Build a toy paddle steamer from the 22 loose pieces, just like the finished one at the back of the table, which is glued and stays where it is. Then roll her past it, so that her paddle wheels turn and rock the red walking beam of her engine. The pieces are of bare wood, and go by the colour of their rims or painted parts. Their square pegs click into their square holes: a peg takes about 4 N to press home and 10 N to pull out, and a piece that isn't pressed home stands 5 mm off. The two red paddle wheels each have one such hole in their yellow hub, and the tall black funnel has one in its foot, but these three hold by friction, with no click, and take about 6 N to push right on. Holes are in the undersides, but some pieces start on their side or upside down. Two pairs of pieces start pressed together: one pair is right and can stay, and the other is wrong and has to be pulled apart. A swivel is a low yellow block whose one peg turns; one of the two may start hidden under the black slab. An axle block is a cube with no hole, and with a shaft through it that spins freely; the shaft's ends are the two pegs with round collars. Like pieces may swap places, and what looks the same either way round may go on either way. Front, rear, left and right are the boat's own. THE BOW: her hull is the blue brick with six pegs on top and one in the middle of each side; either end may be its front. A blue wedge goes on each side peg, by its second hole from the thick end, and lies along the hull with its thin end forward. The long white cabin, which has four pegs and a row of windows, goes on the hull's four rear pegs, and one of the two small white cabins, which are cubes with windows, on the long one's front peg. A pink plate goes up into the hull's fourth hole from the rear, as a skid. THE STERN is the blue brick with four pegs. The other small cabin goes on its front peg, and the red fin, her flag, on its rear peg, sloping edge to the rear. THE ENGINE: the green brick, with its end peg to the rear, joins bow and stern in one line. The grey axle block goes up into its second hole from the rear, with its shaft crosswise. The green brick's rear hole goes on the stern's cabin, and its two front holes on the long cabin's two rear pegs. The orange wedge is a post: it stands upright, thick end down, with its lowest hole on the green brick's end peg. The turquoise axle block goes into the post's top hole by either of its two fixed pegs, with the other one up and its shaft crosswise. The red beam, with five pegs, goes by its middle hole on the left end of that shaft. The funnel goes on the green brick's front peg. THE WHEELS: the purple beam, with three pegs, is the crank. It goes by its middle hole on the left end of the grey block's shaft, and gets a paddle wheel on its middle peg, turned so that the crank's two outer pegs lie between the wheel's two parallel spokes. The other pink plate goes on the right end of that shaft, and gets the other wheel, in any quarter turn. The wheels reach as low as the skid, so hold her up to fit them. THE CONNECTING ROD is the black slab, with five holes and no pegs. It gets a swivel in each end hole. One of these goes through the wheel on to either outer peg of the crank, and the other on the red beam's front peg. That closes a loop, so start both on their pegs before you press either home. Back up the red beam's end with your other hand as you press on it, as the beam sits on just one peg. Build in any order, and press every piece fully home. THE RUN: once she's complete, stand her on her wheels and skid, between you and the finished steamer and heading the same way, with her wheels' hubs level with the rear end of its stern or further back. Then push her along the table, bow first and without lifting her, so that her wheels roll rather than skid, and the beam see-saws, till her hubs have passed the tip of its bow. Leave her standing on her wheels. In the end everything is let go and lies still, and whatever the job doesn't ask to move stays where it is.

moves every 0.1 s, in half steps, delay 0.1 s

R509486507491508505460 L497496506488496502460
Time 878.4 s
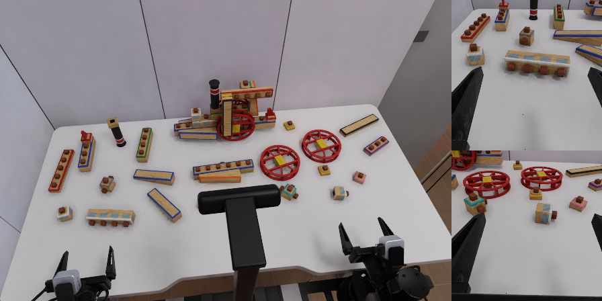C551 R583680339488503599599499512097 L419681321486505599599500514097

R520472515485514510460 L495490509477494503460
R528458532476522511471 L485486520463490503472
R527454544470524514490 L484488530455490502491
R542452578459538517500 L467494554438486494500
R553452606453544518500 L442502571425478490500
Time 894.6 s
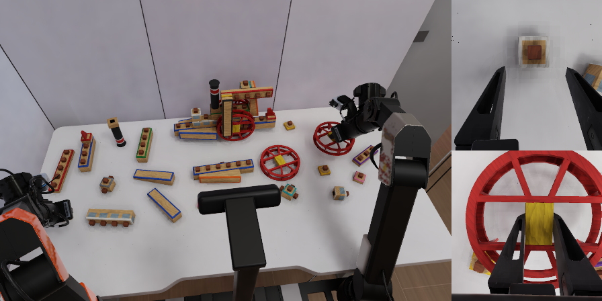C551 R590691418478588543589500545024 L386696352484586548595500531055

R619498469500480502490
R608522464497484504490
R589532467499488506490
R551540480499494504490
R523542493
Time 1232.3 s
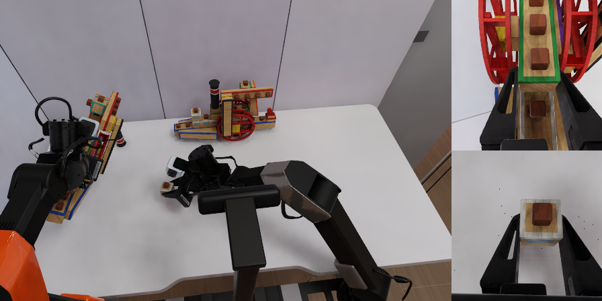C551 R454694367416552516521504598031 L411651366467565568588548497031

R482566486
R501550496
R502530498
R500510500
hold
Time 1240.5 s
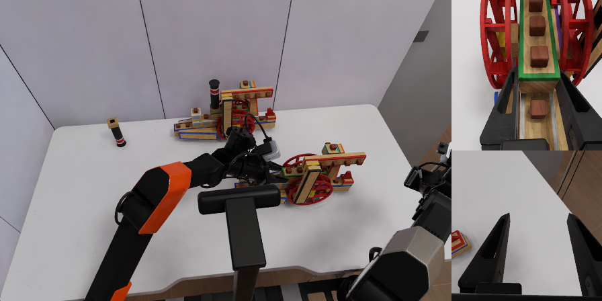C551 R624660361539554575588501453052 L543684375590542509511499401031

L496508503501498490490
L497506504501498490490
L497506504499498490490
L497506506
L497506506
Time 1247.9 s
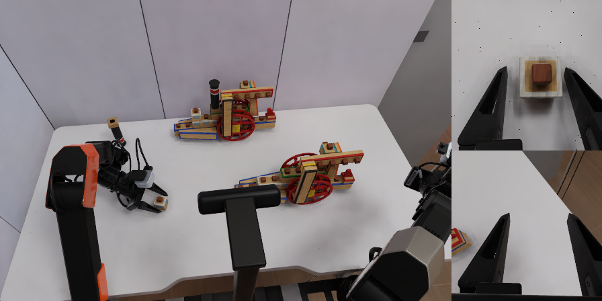C551 R624660361539554575588501453052 L455706364576563488483501401045

L500498500500500500463
L500500500500500500470
L500502500500500500470
L500502500500500500470
L500484502
L500468502502502498490
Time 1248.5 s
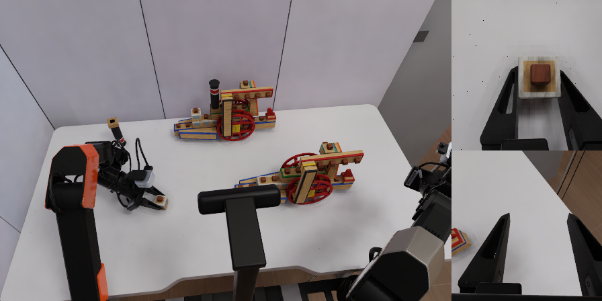C551 R624660361539554575588501453052 L455705364576563488483501401031

L500460502
L500462502
L500476500
L500490500
hold
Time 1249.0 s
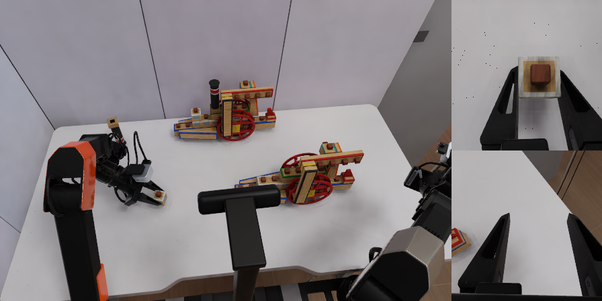C551 R624660361539554575588501453052 L455699364576563487482502402031

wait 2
L529494498499500508490
L559492494498498516490
L603472485504500519490
L628456478506498519490
L645436487513494512490
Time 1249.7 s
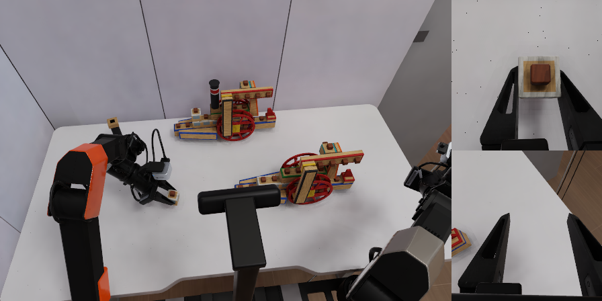C551 R624660361539554575588501453052 L467697363569571489488496401031

L650428497516490502490
L649432517515490494490
L645440531509490489490
L646454541504488486490
L645470545500486488490
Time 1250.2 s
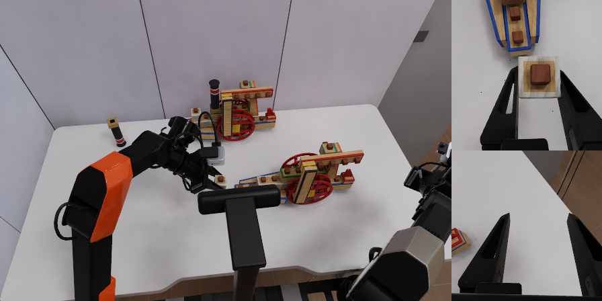C551 R624660361539554575588501453052 L502681367570571503501503400031

L637484534498488488490
L628492523498490486490
L581522511497494492490
L542546503
L512542500494500503490
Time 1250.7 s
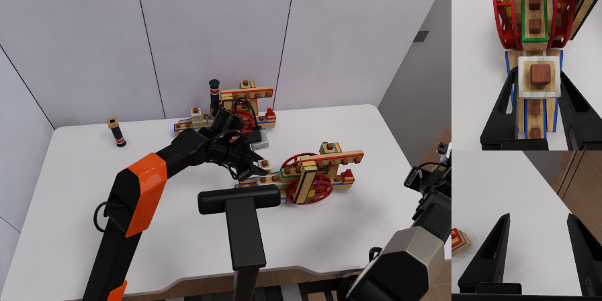C551 R624660361539554575588501453052 L529675373578562510511503401031

L504522501
L502508502
L502504502
hold
hold
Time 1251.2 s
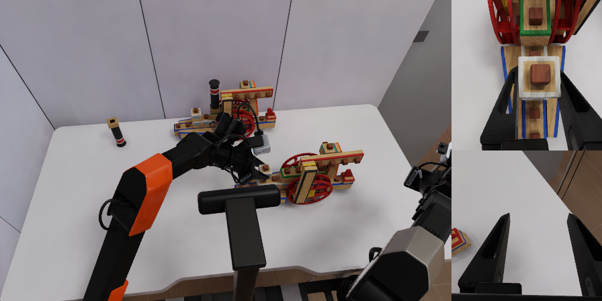C551 R624660361539554575588501453052 L529679373577563509511501401031

hold
hold
hold
hold
hold
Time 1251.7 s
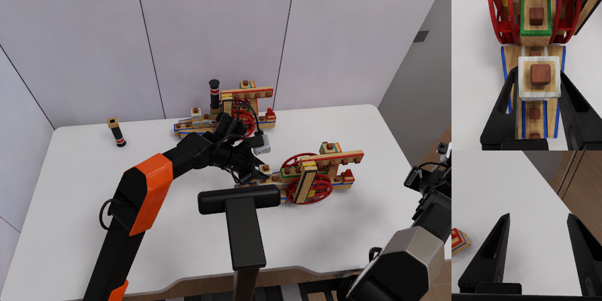C551 R624660361539554575588501453052 L529679373577564509511501401031

hold
L498506500
L498514498
L496512497
L498502498
L500494500
L500494500
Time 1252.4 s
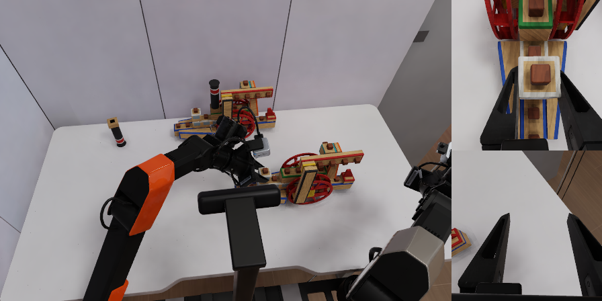C551 R624660361539554575588501453052 L529682373576564509511500401031

L498496500
L498496500
L500494500
L500496500
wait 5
L498504502502498500490
L495508505
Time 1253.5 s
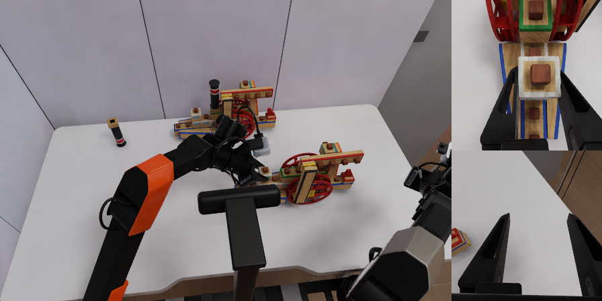C551 R624660361539554575588501453052 L529682373577563509511501401031

L496510503
L497508504
L498508502
L498508500
L498506500
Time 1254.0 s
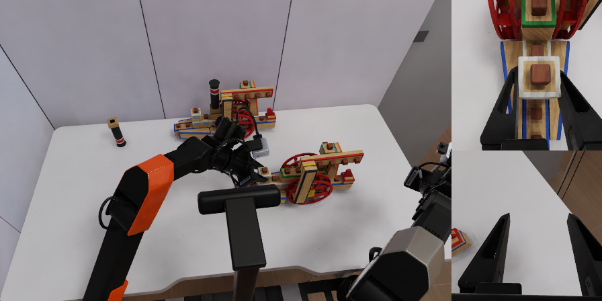C551 R624660361539554575588501453052 L529683374577563510512502401031

L498506500
L498506500
L498506500
L500506500
L500504500
hold
L500504498
L501504494499502504490
L501504494
